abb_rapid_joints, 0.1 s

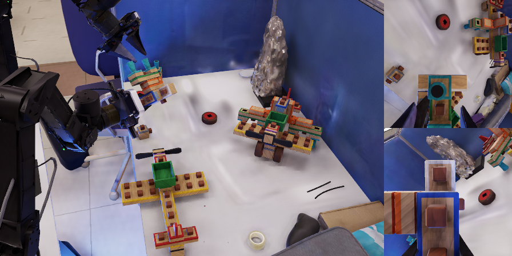R joints 50 112 46 68 36 47, 378 13 154, 96 28 -2, 17 -65 -74, 31. L joints -30 95 99 -53 -6 -80, 386 83 263, 56 -29 -78, 57 -55 61, 45. Camera 161 -819 740, 31 71 -63, 92 -40 0
T_ROB_R: MoveAbsJ [50.4,112.2,45.6,67.6,36.0,47.4], vmax, fine, tool0;
T_ROB_R: g_MoveTo 31.4;
T_ROB_L: MoveAbsJ [-29.9,95.1,99.0,-52.9,-6.2,-79.7], vmax, fine, tool0;
T_ROB_L: g_MoveTo 44.7;

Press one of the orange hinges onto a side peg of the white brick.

T_ROB_R: g_MoveTo 0.0;
T_ROB_L: MoveAbsJ [-30.2,92.6,102.1,-58.8,-6.4,-80.2], vmax, fine, tool0;
T_ROB_L: g_MoveTo 45.0;
